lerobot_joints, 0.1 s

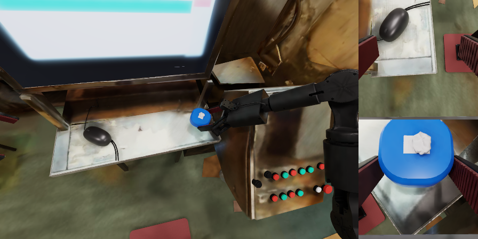R joints -80 82 122 -111 49 100 -42, 537 -229 68, 33 48 -82, 83 -56 0, 73. L joints 41 41 -65 -86 -97 81 46, 492 285 189, -1 -57 -82, -100 0 1, 84. Camera 293 -39 544, 47 -18 -86, -19 -98 10
{"right_j1.pos": -80.0, "right_j2.pos": 81.8, "right_j3.pos": 121.7, "right_j4.pos": -110.7, "right_j5.pos": 49.4, "right_j6.pos": 99.5, "right_j7.pos": -41.9, "right_grip.pos": 85, "left_j1.pos": 41.4, "left_j2.pos": 41.3, "left_j3.pos": -65.3, "left_j4.pos": -85.8, "left_j5.pos": -97.4, "left_j6.pos": 81.4, "left_j7.pos": 45.8, "left_grip.pos": 98}

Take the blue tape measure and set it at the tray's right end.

{"right_j1.pos": -80.8, "right_j2.pos": 82.3, "right_j3.pos": 121.1, "right_j4.pos": -109.2, "right_j5.pos": 49.2, "right_j6.pos": 98.0, "right_j7.pos": -42.9, "right_grip.pos": 68, "left_j1.pos": 41.4, "left_j2.pos": 41.3, "left_j3.pos": -65.3, "left_j4.pos": -85.8, "left_j5.pos": -97.4, "left_j6.pos": 81.4, "left_j7.pos": 45.8, "left_grip.pos": 100}
